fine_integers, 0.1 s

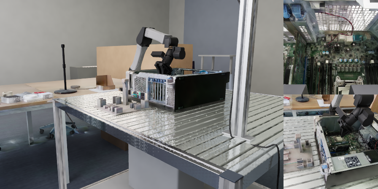R 352 155 113, 29 -50 -82, -86 -52 1, 15. Camera 1677 -135 283, -98 12 -18, 12 99 0
35226,15538,11288,23847,-13446,7464,1486

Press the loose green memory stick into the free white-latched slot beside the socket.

35079,17297,15545,23928,-13804,7747,1508
